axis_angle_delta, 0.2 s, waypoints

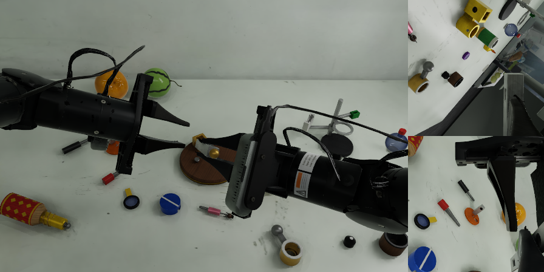R 362 13 189, 54 81 -21, 63 -23 74, 14. L 413 60 173, 21 -87 -45, 63 -23 74, 26. Camera 18 28 527, 74 -2 -67, -1 -100 1

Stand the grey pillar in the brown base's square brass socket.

right position: 0.2 -0.2 0.1; rotation: 0.51 0.24 -0.83 0.7; gripper: 0.0
left position: -0.6 0.5 -0.1; rotation: 0.27 0.51 -0.82 1.5; gripper: 2.6
